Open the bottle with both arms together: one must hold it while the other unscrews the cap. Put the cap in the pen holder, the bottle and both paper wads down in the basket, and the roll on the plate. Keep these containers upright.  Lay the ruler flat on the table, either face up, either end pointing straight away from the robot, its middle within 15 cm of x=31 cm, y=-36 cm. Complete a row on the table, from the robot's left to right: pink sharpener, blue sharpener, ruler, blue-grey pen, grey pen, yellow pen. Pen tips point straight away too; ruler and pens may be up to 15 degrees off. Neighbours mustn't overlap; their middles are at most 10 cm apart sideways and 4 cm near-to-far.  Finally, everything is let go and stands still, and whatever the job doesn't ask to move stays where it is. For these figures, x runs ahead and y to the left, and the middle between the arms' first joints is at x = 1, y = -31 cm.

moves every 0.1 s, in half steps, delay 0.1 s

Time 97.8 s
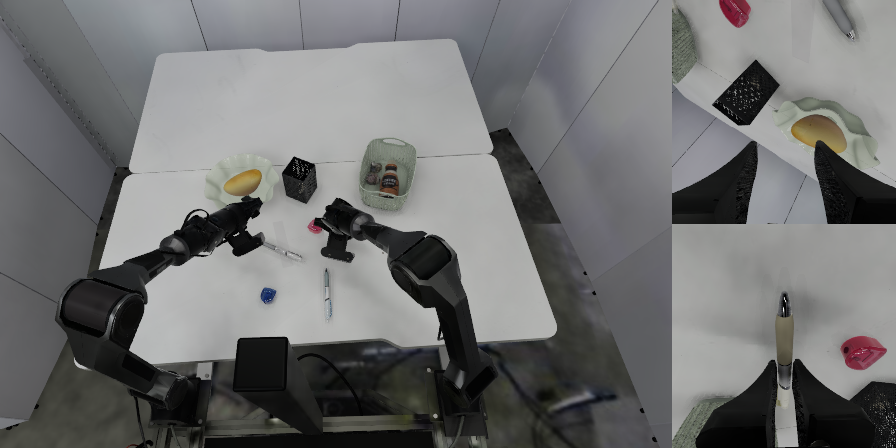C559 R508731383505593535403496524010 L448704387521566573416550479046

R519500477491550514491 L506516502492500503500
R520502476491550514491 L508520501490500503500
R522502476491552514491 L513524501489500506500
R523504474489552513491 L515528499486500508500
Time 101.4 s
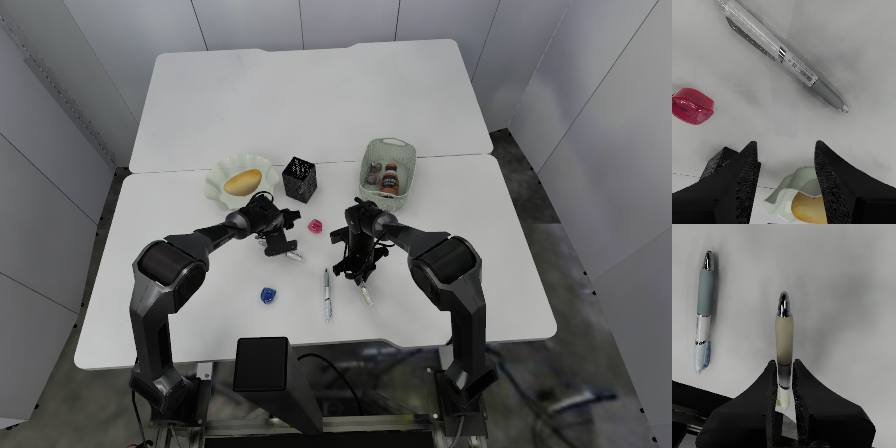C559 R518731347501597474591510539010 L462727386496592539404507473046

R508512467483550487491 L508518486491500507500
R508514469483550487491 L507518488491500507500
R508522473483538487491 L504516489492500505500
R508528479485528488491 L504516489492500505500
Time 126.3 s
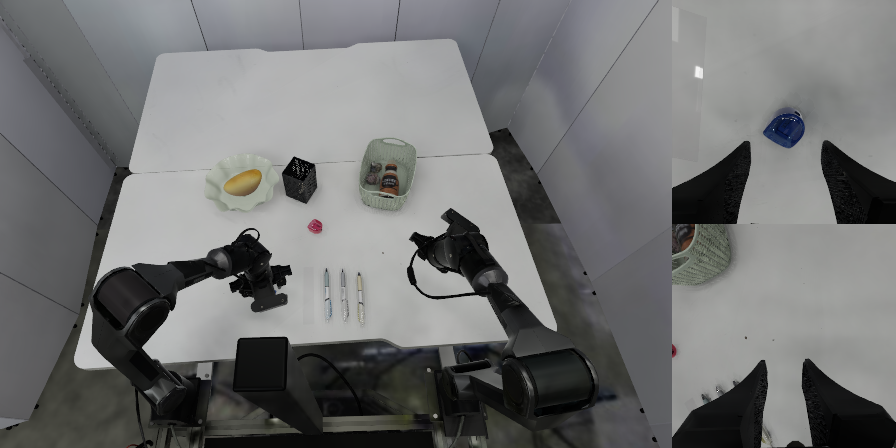C559 R558706353494591540582528450027 L458729341496600506406498467057

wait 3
L499500497504508501500
L499502497508516501500
L500502496515528501500
L503502493521538502500
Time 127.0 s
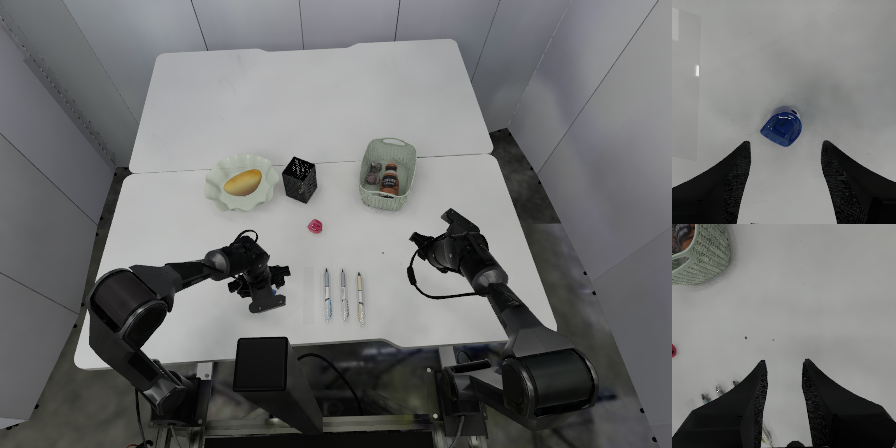C559 R558706353494591540582528450027 L457729341496600508405499470057

L505500491523544502500
L507500494525548503500
L507502494523548502500
L507504494523548502500
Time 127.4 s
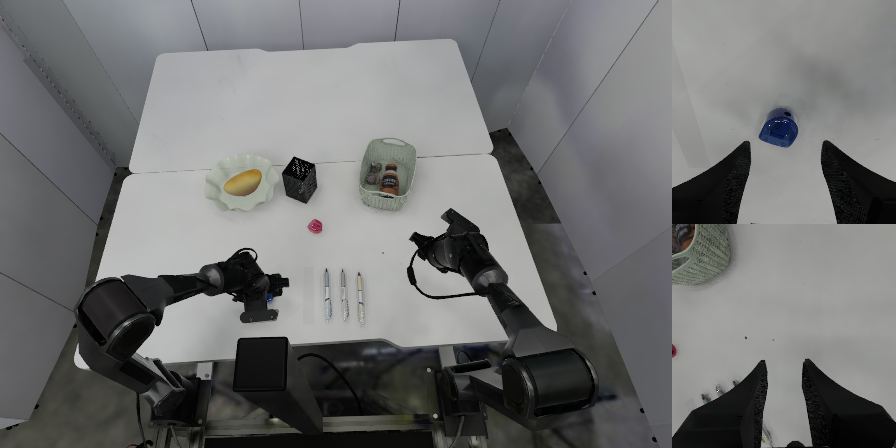C559 R558706353494591540582528450027 L457730339498598521400500491057

L508524501516542502500
L508544507511538504500
L509548510507526505500
L506548507502516505500
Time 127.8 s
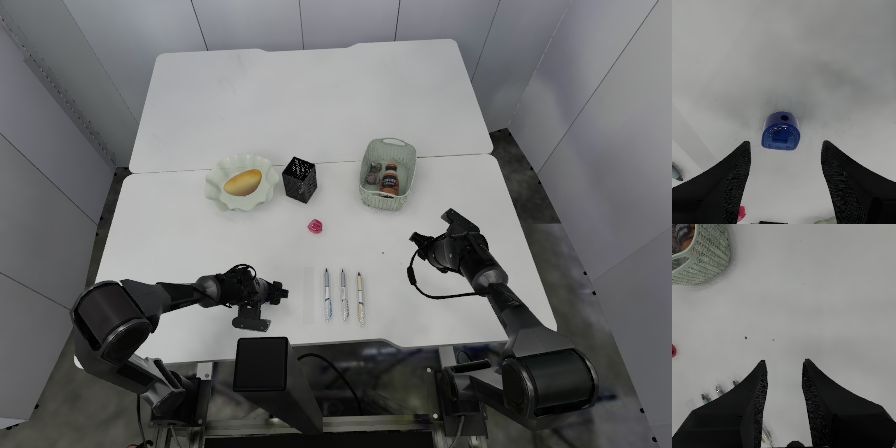C559 R558706353494591540582528450027 L458734340503595531401498516057

L503532503499506502500
L502520501
L501512498
L499510497
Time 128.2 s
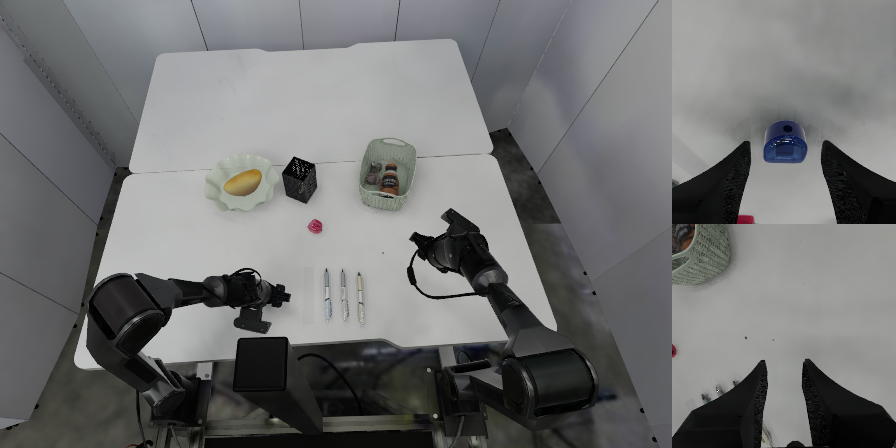C559 R558706353494591540582528450027 L458737341504595532402497519057

L497510497497500503460
L497510497497500503460
L499508497497500501460
L499506497499500502466
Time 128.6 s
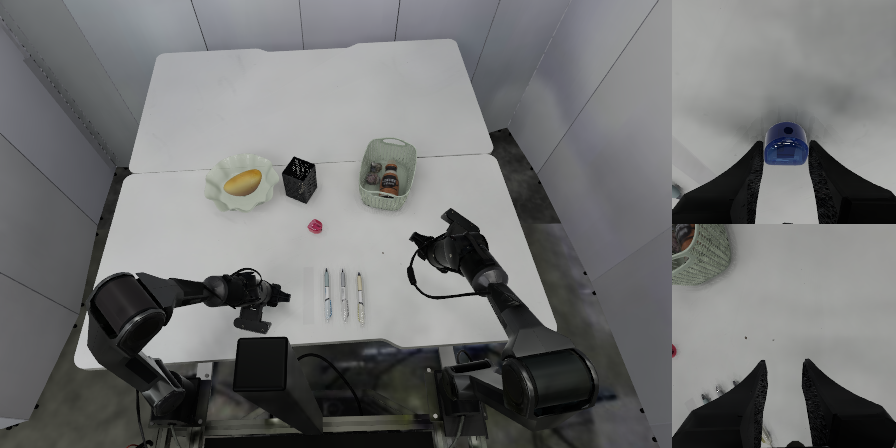C559 R558706353494591540582528450027 L458737341503595532402497519036

L499506497499500502466
L499506497497500501466
L498486499498492499490
L499468497497486497490
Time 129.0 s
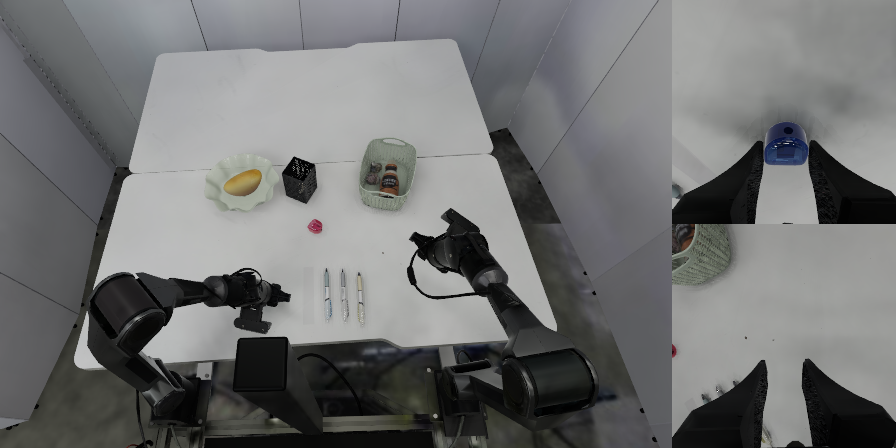C559 R558706353494591540582528450027 L458737341503595532402497518036

L499452497498480495490
L499438502501478492490
L500448504502484494490
L503466503501492496490
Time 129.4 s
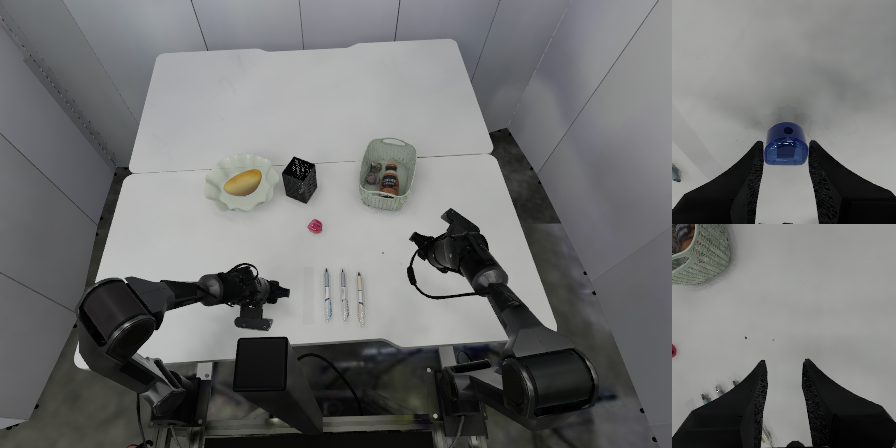C559 R558706353494591540582528450027 L458733340503595530400500508036

L501480503
L503482503
L503482503
L503482503
